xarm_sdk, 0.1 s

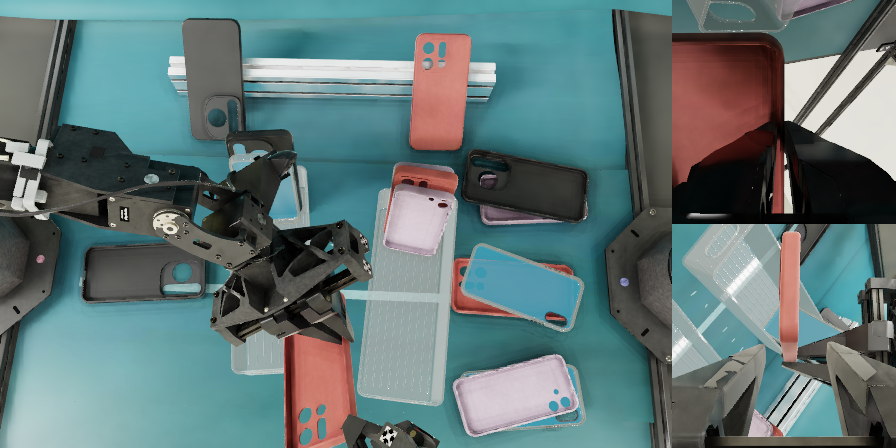R -192 -51 277, 36 63 -68, 33 60 73, 34. L -94 -21 217, -34 -59 -73, 36 -80 48, 3. Camera -158 -31 790, 28 3 -96, 4 -100 -2
right.set_servo_cartesian([-191.9, -51.5, 276.8, 133.2, 0.4, 150.4])
right.set_gripper_position(414)
left.set_servo_cartesian([-93.7, -20.8, 216.7, 147.0, 29.1, 6.6])
left.set_gripper_position(31)

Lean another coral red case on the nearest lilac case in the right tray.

right.set_servo_cartesian([-186.6, -47.8, 264.4, 131.6, 0.3, 150.6])
right.set_gripper_position(417)
left.set_servo_cartesian([-93.8, -21.6, 225.3, 145.7, 29.2, 5.9])
left.set_gripper_position(0)
